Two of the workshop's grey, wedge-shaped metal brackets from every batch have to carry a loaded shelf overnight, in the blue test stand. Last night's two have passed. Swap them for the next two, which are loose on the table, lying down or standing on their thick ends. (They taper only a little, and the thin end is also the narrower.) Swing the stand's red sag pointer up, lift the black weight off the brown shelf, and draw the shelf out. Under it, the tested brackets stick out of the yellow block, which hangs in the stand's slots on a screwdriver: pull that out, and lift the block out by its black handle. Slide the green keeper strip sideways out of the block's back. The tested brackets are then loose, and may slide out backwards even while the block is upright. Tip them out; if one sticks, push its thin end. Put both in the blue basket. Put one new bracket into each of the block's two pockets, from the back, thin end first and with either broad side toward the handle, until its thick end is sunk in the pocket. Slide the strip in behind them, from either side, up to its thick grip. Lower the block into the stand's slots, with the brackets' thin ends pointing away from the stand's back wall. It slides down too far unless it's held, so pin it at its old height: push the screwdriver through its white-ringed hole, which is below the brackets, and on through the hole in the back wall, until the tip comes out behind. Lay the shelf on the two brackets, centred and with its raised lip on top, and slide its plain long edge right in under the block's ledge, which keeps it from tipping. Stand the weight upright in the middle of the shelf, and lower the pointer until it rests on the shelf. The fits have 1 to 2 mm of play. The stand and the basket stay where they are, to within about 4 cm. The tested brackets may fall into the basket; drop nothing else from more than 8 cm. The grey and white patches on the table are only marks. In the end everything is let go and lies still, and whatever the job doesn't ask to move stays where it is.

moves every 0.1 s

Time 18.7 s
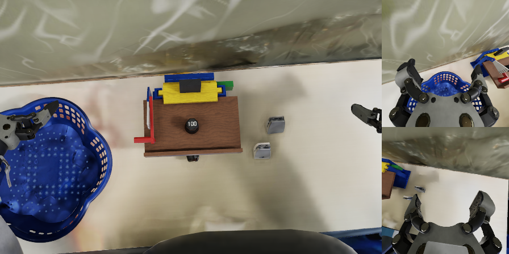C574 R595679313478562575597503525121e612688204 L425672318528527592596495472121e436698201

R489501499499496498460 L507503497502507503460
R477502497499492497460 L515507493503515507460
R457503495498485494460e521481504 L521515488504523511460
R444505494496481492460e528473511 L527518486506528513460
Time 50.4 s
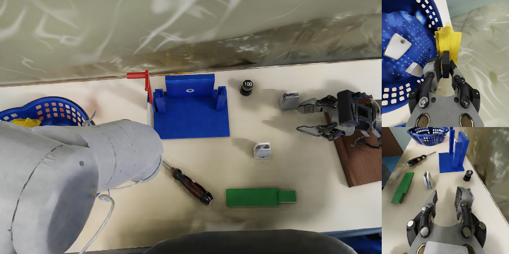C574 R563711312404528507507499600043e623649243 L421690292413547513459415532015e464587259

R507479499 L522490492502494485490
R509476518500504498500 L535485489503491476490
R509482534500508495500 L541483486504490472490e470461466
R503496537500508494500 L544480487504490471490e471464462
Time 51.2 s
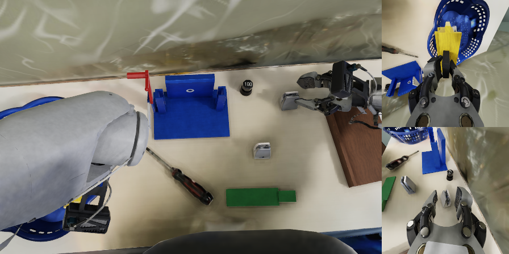C574 R563710328408534519520499598043e617645251 L453677280468595499405468505015e433566236

R491527501e483510512 L544480487504490471490e466492467
R494517500e487504510 L541479488504489472490
R497511499 L542479488504489471490
R499502502500500500460 L542483491504490471490
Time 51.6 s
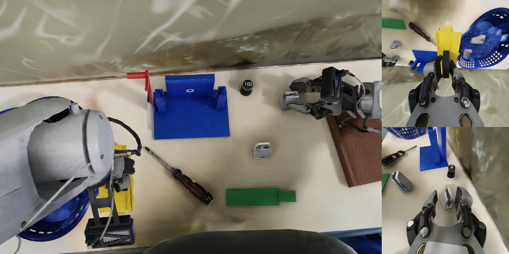C574 R561716328408535518519500598037e613648254 L470669274508600502401509488015e417567225

R500500501500501500460 L540486494504490471490
R500501500500500500469 L536493500504490471490
R501501500500500500483e497495504 L533498504504489471490
R499495499498501491483e510474499 L529506509502488472490
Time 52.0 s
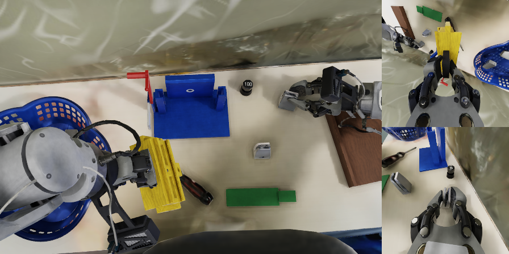C574 R561716329409536519521501598017e613646254 L485666276547587514416549477015e401576223

R497490496495502481483 L527513511501489472490
R496488492493503473490 L523519517501488472490
R494489492492504468490 L521523520501488472490
R490491492491505465490e492444504 L519527522500488473490
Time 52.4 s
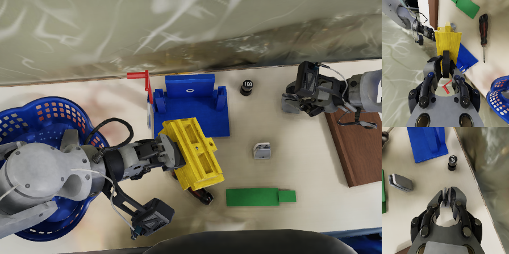C574 R559715327431570518527502596017e616628252 L496671285575560528448580470015e392591230

R489495490489505462490e477448513 L518529523499488473490
R488501488488504461490e461457522 L515527521500490477490e499545536
R488505489489503462490 L513525516499492481490e503542532
R488510492492502470490 L508515508498495489490
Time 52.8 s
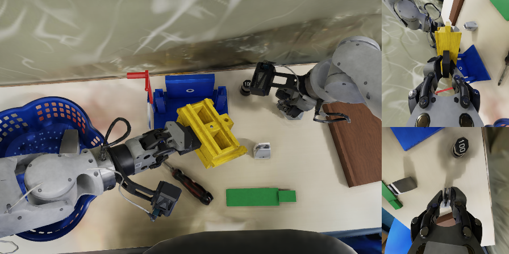C574 R556716323472596508535502594017e605614259 L501677294585534539478592467015e392605242

R491514495494502477490 L502510501498498498490
R497513498497501487490 L502502499
R498510499499500496490e493508505 L502502499
R503506501e502506501 L502502498
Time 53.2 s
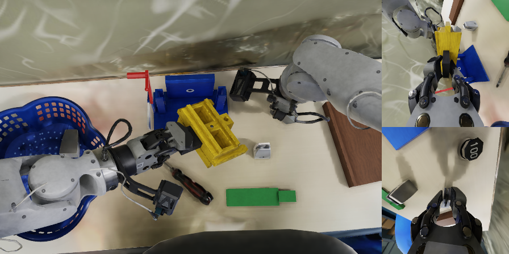C574 R553720322493600503535500594017e593614265 L502679294585534540480592466015e392606244

R502503501 L501502498
R503501501
R502500501
R502500501
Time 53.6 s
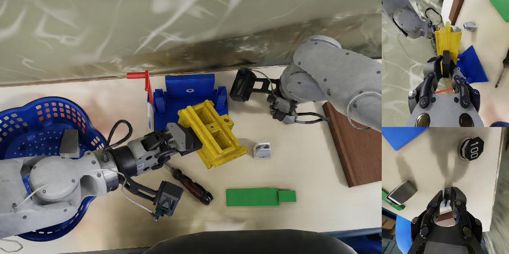C574 R553720322492600503535500594017e594615265 L502680294585534540480592465015e392607244

R502500501
hold
hold
hold
hold
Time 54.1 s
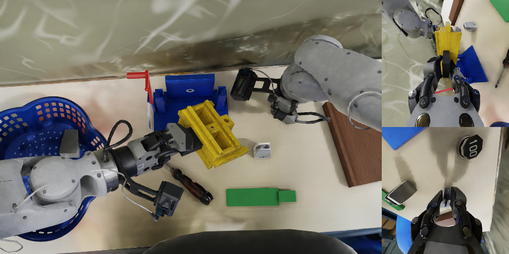C574 R554720322492600503536500593017e594615265 L502680294585534540480592465015e392607244

R500500500500500500525
R500500500500500500525
R500500500500500500521
R500500500500500500505
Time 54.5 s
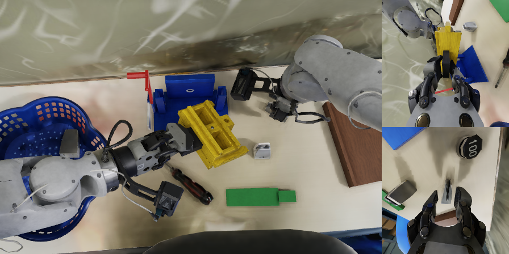C574 R554720322492600503536500593040e595614264 L502680294585534540480592465015e392607244

R502488499501500502500
R504477498501500503500
R511473496506499517500
R516476494510498529500
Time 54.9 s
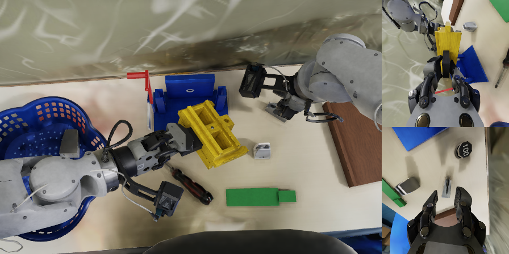C574 R555712321476597509533499594041e604612258 L502680294585534540480592465015e392607244

R525485490511500534500
R524492489511501534500e565538448
R519506489508502528500e545542461
R514517492506502522500
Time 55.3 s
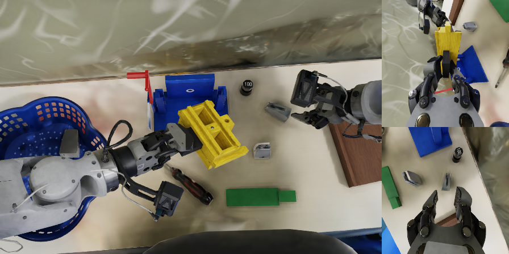C574 R563710319438575523533499594041e626622242 L502680294585534540480592465015e392607244

R507515494502501511500
R505509496
hold
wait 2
R496511502500507500500
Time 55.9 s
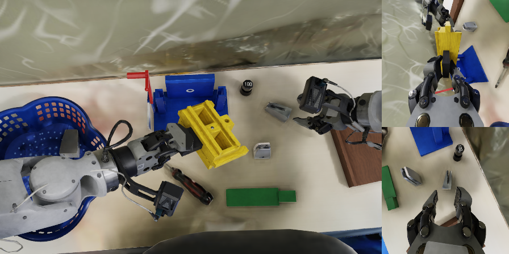C574 R564713318434571526536499593041e628627240 L502680294585534540480592465015e392607244

R493521504500515500500
R489527499499510500500
R489527497498504500500
R492519500
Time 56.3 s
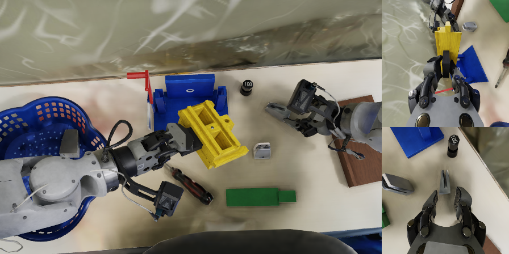C574 R561722319438571534548500588041e627630241 L502680294585534540480592465015e392607244

R495510500
R497503501500500500460
R498501500500500500460
R499500500500499500472
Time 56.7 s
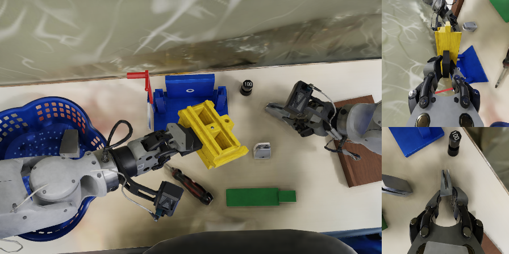C574 R560724319438571534548500588024e626630242 L502680294585534540480592465015e392607244

R499500500500499500476
R502489498501500500476
R505478496501500500476
R508460495506492496490
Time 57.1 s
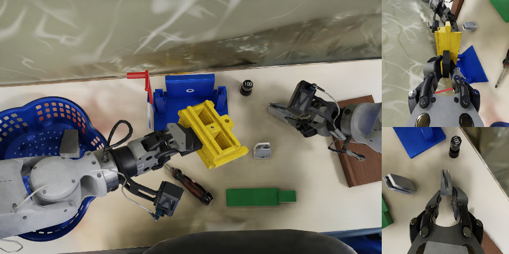C574 R562719318438572533545498589024e628629239 L502680294585534540480592465015e392607244

R509449493512484491490e517490471
R507443495517480489490e516492470 L502496500501503499490
R505444495518478488490 L504493500502505499490
R504445494519476487490 L504491503503505499490
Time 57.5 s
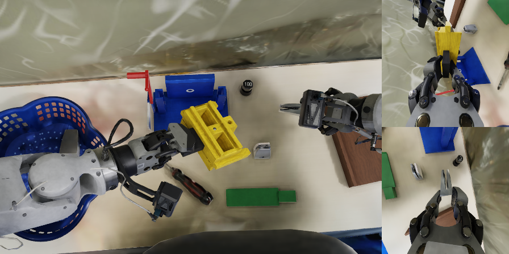C574 R564699314442576530513473595024e633624229 L503678293587532536480592467015e393607244

R503445494519476487490 L504491503503505500490
R500447493519476487490 L505490502503506500490
R497450493519476487490 L505488503503506500490
R490455491519475488490 L503491504503504500490
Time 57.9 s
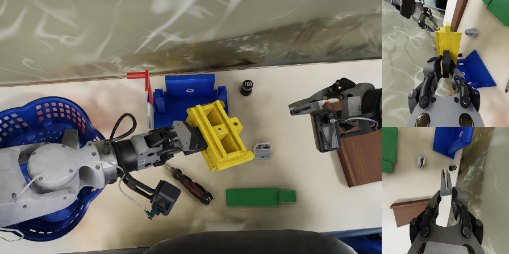C574 R564680310447579530472450582024e635621224 L505676293590531531478593471015e393606245

R486460491519475488490 L501495504
R480466489519475488490 L500497502
R475469489519475488490 L500497501
R467475487519475488490 L500497501
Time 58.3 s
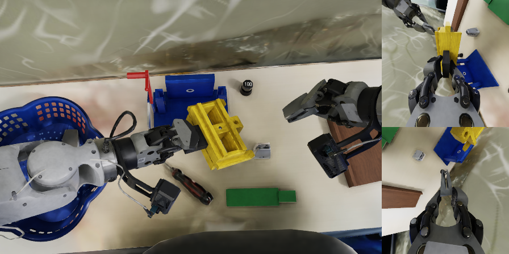C574 R555667306449580533438440550024e634617223 L505675293590530530478593472015e393606245

R463479487520474488490 L500497501
R458484485519474487490
R456486485519474487490e485472515
R453487484519473488490e482470516
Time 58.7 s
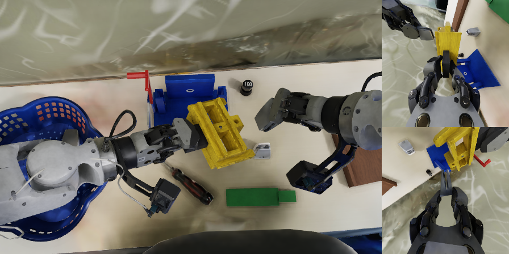C574 R538660301450578537417444506024e630609228 L505675294590530530478594473015e393605244

R456489485519474487490
R464492488515479489490
R470493490512484491490
R485496495506492495490
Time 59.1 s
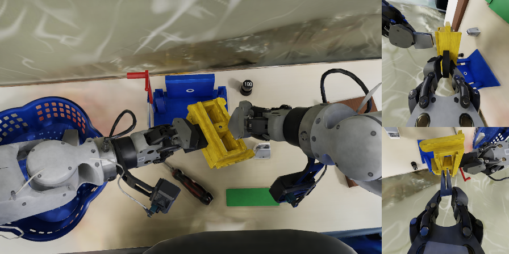C574 R525657297450578538413458474024e624601233 L505675294590530530478594473015e393605244

R495498498502497499490
hold
hold
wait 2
R499505498501503500490
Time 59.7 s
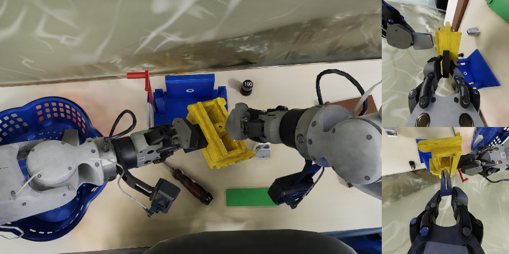C574 R524657297450577540413459472024e623601234 L505675294590530530478594473015e393605244

R497510495502505500490
R494517490
R494519491
R495519493
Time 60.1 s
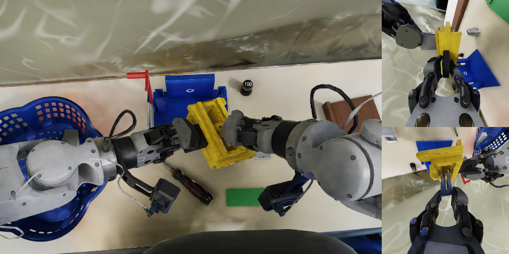C574 R523663295452576543412459475024e623602235 L505675294590530530478594473015e393605244

R495517493e495497505
R496514494e495495504
R497511495
R498506497500500499514
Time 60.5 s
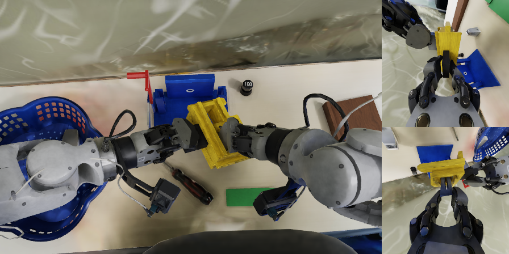C574 R522667293452577543412459475024e622601237 L505675294590530530478594473015e393605244

R498504497500500499511
R499502498500500500509
R499501498
hold
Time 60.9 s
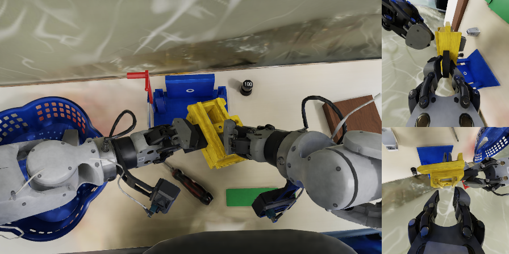C574 R521668293452577543412459475034e622601237 L505675294590530530478594473015e393605244

hold
hold
R503490502
R506479506
R515481512490506506500
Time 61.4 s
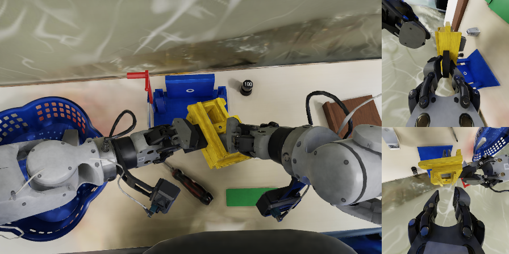C574 R523664293451578539413457477034e623601235 L505675294590530530478594473015e393605244

R523492513479512511500
R527504514474516513500 L495493500499502497490
R526512512473516513500 L488486499498504493490
R526517510472516513506 L482483503497504491490
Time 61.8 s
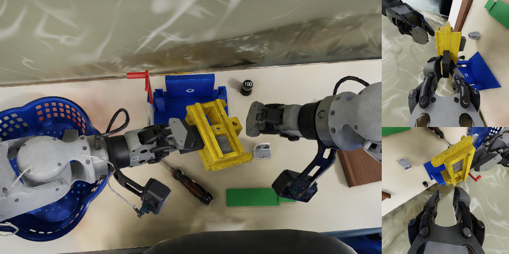C574 R532666297443580520421440513035e627606233 L502671292594525525482594472015e391606241

R526517510473516514506 L481482503497504491490
R525519509473516514500 L481481502497504491490
R524522508472515513500 L480481502497504491490
R523526506472515513500 L480482502497505491490
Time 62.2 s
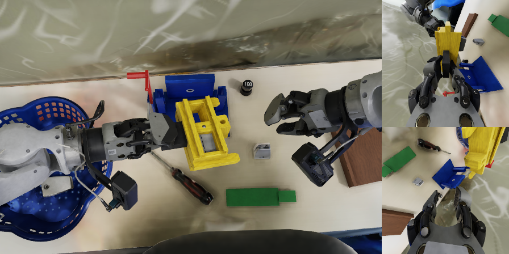C574 R541673299429571503441439553039e629613234 L495663292598513516493595468015e386609236

R522529505472516513500 L481482502497505491490
R520533502472516513500 L483483502497504492490e493511491
R518536501472515513500 L483486501497504492490e493511492
R516542498472515514500 L489493501498502495490
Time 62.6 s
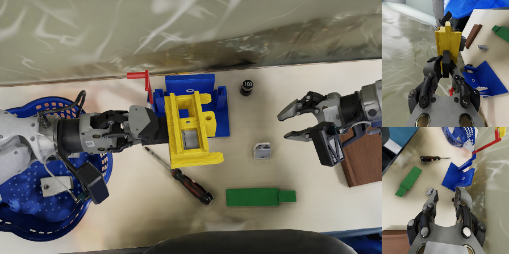C574 R548684300416553495467457584039e629621237 L489655292600502508501594467015e384612233

R514547496472515513500 L496501502
R512550494472515513500 L500503500
R511550493472515513500 L500503500
R509543493477512510500 L499504500
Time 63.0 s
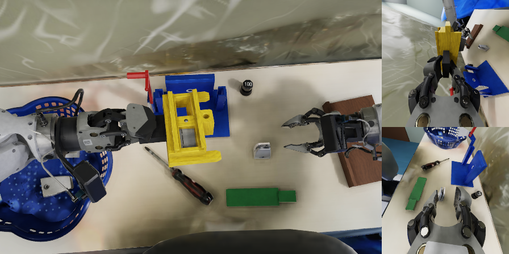C574 R552702299406533497493488599039e627631240 L488655292600502508501594467015e384612233

R507535494482509507500 L499504500
R503518497491504504500 L500502499
R501509498497501501500e495502506
hold
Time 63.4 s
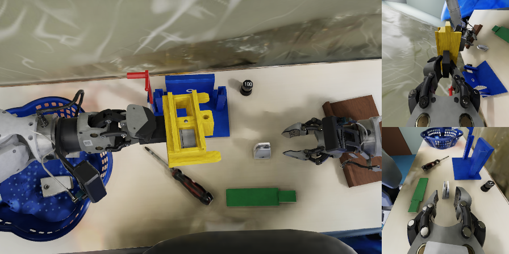C574 R554708297404528500499500600039e626636243 L488656292600502508501594466015e384613233

hold
hold
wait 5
R494505500
R488509500
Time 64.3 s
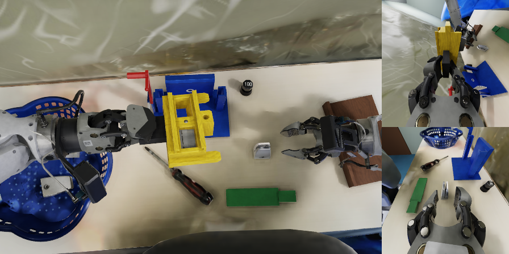C574 R552709298404528500500499600039e625636244 L488656292600502509501594466015e384613233

R482513498
R478515498
R479514497
R482512497
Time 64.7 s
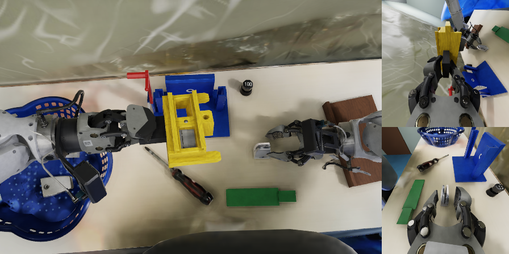C574 R545714298404528500500499600039e622639247 L488656292600502509501594466015e384613233

R488508498
R493505498
R497503499500500500460
R499501500500500500460
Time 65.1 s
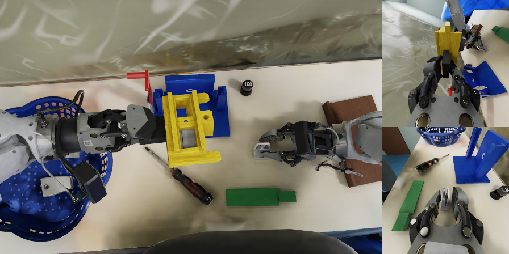C574 R542716297404528499499499600022e620640248 L488656292600502509501594466015e384613233

R499501500499500500473
R500501500499500500482
R498496498501499493482
R496491497502497487482
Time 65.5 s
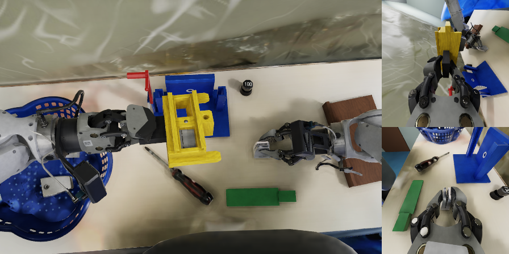C574 R541716297406535498498499600018e621637248 L488656292600502509501594466015e384613233

R494490496503495478490e504463498
R492490498504495473490e498458501
R489490497505493471490
R489493496505492471490
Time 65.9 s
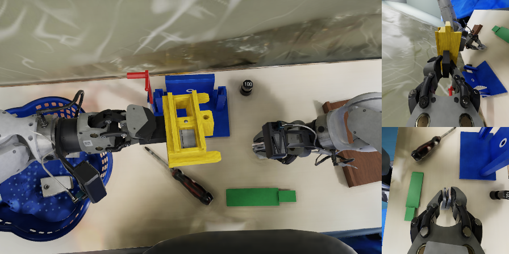C574 R539714296427569495491497600018e619622249 L488656292600502509501594466015e384613233

R488498495505492470490
R488502495505492469490
R488505494505491469490
R489507495504491470490e449478524
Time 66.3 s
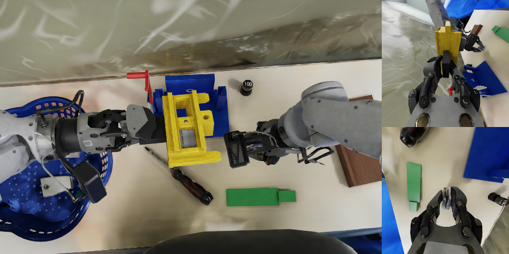C574 R536716295465593495481498598018e604609257 L488656292600502509501594466015e384613233

R491511495503493476490e456490520
R489512496503494483490
R495512497501497491490
R496508498500498497490
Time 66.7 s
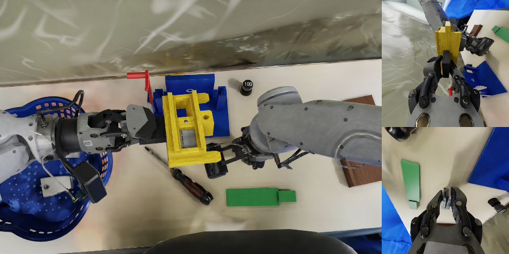C574 R533720294485599497474499597018e592606263 L488656292600502509501594466015e384613233

R500504500
hold
hold
hold
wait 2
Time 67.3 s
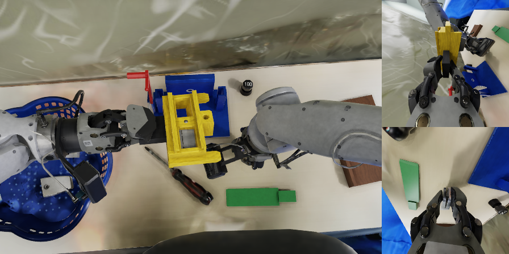C574 R533721294485599497474500597018e591607263 L488656292600502509501594466015e384613233

R501500500500500500524
R500500500500500500524
R500500500500500500520
R500500500500500500505
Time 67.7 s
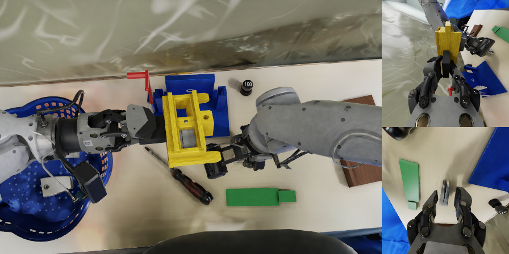C574 R533721294485599497474500597040e591607263 L488656292600502509501594466015e384613233

R502489500500500501500
R505479501499500502500
R517472503496501515500
R527472505493502527500
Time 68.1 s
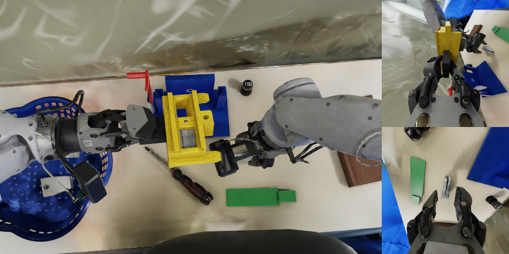C574 R534714293477597493471500596041e598605260 L488656292600502509501594466015e384613233

R530485508491505532500
R522497510492506533500
R513508507493506526500
R507512507494505520500
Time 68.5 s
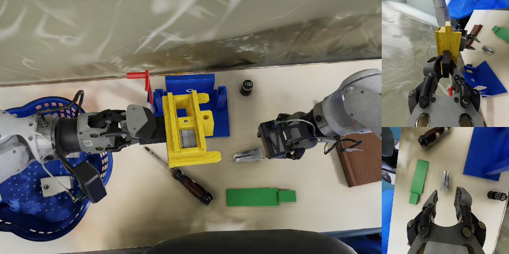C574 R544711296436575485476499597041e618621250 L488656292600502509501594465015e384613233

R502508504497502511500
R503505502499502503500
hold
hold
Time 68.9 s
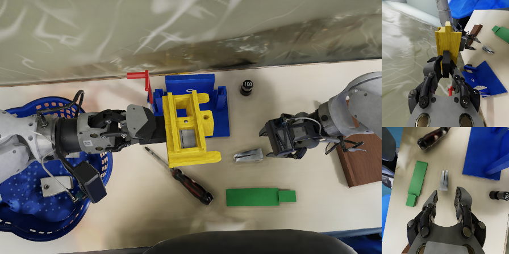C574 R544713297432571484478500597041e619625250 L488656292600502509501594465015e384613233

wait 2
R498509496500505500500
R496519491500509500500
R495526488499506500500
R494527492
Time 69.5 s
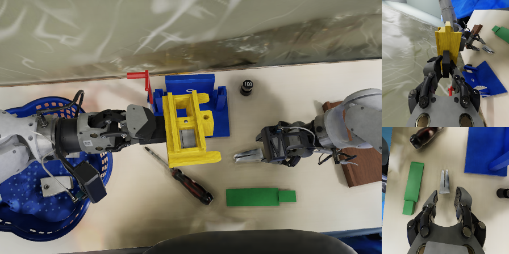C574 R543720295430571491486499599041e621627249 L488656292600502509501594465015e384613233

R495519496
R497510498
R499503500500499500460e494496506
R500501500500500500460e494494505
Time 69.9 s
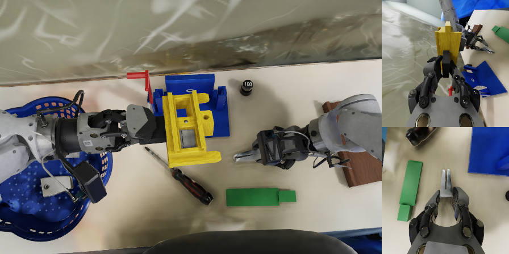C574 R541724294430570491486500599026e619629251 L488656292600502509501594465015e384613233

R501501501500500499471
R500501500500499499476
R504488500500499499476
R508475501500500500476
